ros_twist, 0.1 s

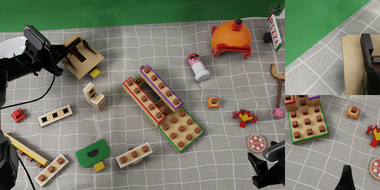R 244 -249 169, 66 24 -71, 34 -94 0, 57. L 611 242 61, 57 -65 -51, -75 -66 0, 10. Camera 94 41 929, 38 -3 -92, -7 -100 0

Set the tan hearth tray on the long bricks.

right_twist: {linear: {x: 0.000, y: 0.000, z: 0.000}, angular: {x: 0.00, y: 0.00, z: 0.00}}
right_gripper: {position: 0.057}
left_twist: {linear: {x: -0.014, y: -0.060, z: 0.104}, angular: {x: 0.00, y: 0.00, z: 0.00}}
left_gripper: {position: 0.000}
